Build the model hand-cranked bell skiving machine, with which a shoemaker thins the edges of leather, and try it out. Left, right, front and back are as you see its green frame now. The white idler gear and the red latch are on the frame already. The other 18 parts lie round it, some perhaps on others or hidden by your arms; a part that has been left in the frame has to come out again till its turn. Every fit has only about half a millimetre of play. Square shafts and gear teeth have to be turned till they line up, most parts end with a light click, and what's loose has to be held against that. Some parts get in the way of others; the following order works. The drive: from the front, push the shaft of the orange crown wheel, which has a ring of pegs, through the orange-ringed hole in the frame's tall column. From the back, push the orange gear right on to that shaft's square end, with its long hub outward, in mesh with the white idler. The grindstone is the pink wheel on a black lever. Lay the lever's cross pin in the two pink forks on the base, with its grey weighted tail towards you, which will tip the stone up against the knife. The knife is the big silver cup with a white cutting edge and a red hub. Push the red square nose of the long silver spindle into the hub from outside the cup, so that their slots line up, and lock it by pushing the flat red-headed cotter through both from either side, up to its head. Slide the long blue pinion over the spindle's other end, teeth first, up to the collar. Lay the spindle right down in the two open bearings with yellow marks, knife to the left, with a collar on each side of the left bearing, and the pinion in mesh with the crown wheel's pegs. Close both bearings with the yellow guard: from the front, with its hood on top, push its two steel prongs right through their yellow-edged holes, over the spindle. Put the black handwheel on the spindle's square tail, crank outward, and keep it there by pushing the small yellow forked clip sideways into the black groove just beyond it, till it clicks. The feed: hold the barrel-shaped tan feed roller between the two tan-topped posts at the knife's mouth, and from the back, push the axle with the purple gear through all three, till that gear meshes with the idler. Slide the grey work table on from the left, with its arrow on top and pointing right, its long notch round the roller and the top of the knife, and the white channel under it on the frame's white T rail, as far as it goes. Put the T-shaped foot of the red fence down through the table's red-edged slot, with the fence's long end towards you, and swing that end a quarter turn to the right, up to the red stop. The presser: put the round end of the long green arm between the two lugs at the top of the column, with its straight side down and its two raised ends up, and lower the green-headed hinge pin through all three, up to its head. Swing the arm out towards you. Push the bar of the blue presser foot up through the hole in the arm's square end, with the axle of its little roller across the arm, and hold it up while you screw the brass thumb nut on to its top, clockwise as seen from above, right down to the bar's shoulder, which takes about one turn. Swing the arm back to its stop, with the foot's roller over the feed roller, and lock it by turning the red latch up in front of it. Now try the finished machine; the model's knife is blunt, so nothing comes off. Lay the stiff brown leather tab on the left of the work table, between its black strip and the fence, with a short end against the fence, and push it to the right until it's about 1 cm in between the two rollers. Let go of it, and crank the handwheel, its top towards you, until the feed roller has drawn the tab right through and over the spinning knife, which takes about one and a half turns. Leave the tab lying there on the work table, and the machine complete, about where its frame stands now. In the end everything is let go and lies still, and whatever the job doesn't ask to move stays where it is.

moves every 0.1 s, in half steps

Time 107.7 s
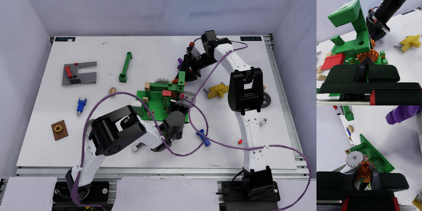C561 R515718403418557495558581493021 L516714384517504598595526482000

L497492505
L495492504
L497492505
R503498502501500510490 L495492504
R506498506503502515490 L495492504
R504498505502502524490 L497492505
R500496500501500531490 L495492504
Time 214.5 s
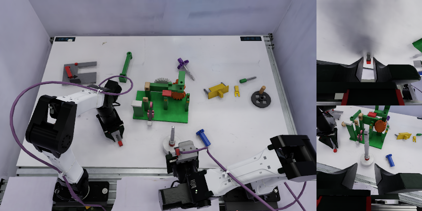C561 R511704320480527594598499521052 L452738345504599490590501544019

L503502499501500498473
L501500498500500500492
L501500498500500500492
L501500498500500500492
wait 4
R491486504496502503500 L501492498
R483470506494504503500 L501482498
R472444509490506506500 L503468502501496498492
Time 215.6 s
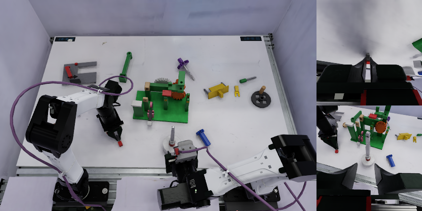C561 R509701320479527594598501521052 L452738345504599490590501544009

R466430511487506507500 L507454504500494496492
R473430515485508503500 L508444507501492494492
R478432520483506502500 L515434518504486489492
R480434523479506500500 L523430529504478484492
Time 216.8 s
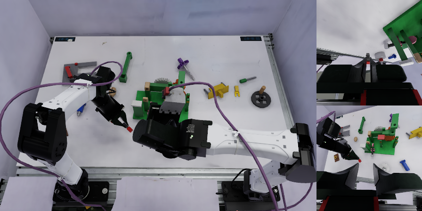C561 R493674340483547586595530503043 L462719352529595494569483570009

R425472573491482532500 L522418531499468474492
R429460577498482533500 L522416531500468472492
R430452580502480533500 L523412529500468472492
R435450576507480532500 L521414528500470472492
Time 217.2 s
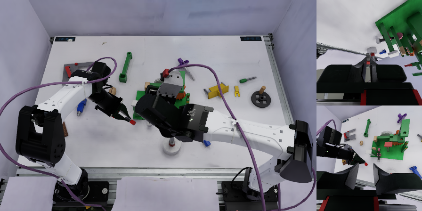C561 R488671352475547585591541504043 L466712355539592496556479580009

R441448568509480528500 L522410531500466468492
R448448560510480526500 L523406533497464464492
R457456540509482521500 L523402536496462459492
R463464525509486517500 L523400541497462457492
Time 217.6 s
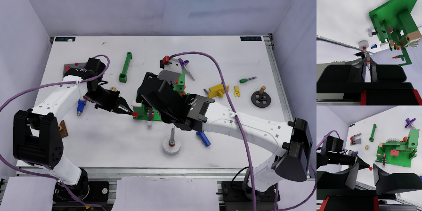C561 R485667360469544584587548507043 L469704357551586500540477589009

R468472512508488511500 L523402541495462456492
R470476508506488510500 L520404541494462453492
R473480508506490510500 L519406543495464451492
R473480508506490510500 L516410541495466451492
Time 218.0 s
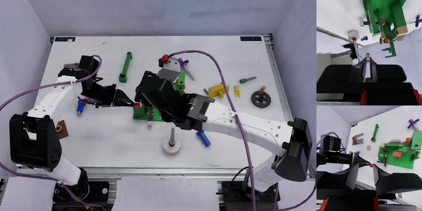C561 R483666360466542584586549510043 L471696362565576505519478596009

R477482508505492507500 L510426531498476462492
R486486508503496506500 L506434522497480464492
R494488506 L503440520498484467492
R498492503 L501442519497484469492
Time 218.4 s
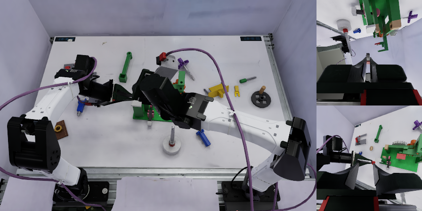C561 R481665361462540584585552514043 L473691365574567509506481598009

R500496500 L500444516500486472492
L499446513501488473492
L499446511501490473492
L496446511501490473492
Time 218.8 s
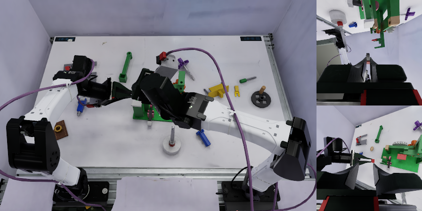C561 R480664361462539584584552514043 L473688366579560511498485599009

L496450511501492478492
L495454509504494481492
L494458506504496484492
L495462504507496488492
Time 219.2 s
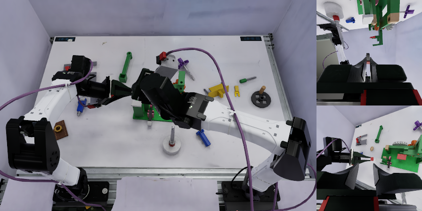C561 R480664361462539584584552514043 L473686367582556512494488599009

L494464503509498489492
L495466502508498491492
L495466502509500491492
L495470502508500493492
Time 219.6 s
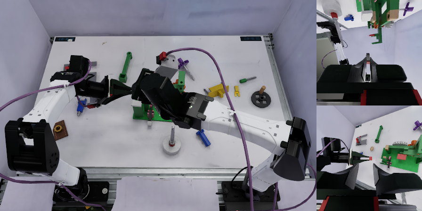C561 R480664361462539584584552514043 L473684367583554513493487599009

L497478501506500494492
L501488503
L501494503
L500498504
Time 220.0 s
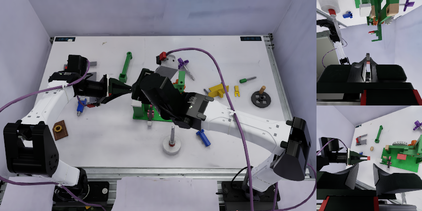C561 R480664361462539584584552514043 L473682367584552514493485599009

hold
hold
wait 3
R501514510499500497500
R500528516
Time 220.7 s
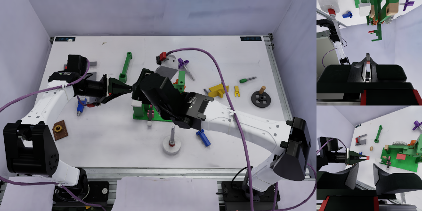C561 R481664361463540584585552513043 L473681368584552514493485599009

R498530515497500496500
R498532515
R497530510
R496524507
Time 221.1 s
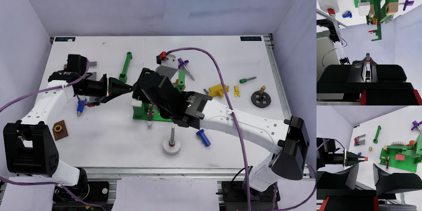C561 R481666362464541584585551512043 L473681368584552514493485599009

R495520504
R495520504
R488524509
R481528514499496502500
R476534519
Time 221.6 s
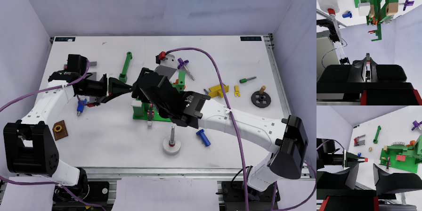C561 R480667364464540584585551511043 L473681368584552514493485599009

R475532516
R477528512
R482524508
R483522509
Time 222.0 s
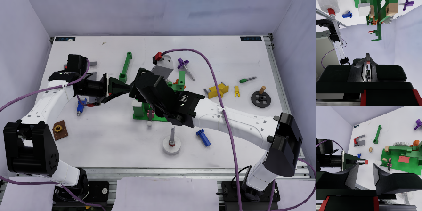C561 R478670366464540584585551511043 L473682368584552514493485599009

R485522510
R485524510
R486524508
R488520505
